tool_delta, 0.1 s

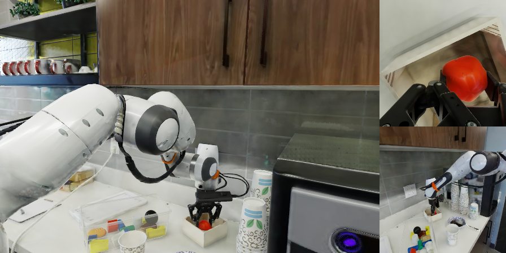R 72 518 885, 0 100 -3, -98 -1 -22, 52. Camera 559, 0 12 99, 100 -3 0

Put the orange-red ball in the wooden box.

R492493507502498501460
